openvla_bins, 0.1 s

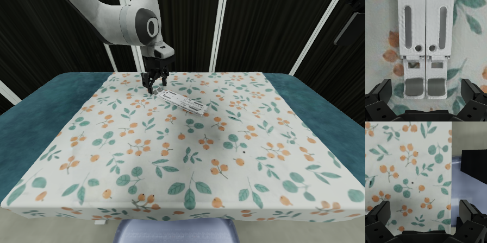R 238 -89 161, -1 72 70, -4 70 -72, 85. L -117 -158 627, 1 71 70, -58 57 -58, 85. Camera 361, 0 -71 -71

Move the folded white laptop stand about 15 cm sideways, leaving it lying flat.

128 128 128 128 128 128 255 128 128 128 128 128 128 255
